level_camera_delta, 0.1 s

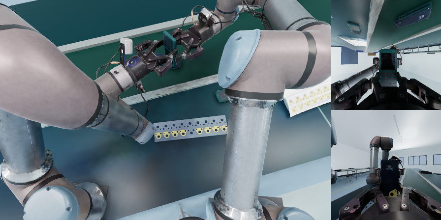R 2 543 452, -77 0 -64, -64 0 77, 58. L -5 501 447, 78 0 63, -63 0 78, 58. Camera 748, -3 92 39, 100 3 0

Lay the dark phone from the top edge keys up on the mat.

R503500503500500500530 L497499498500500500464
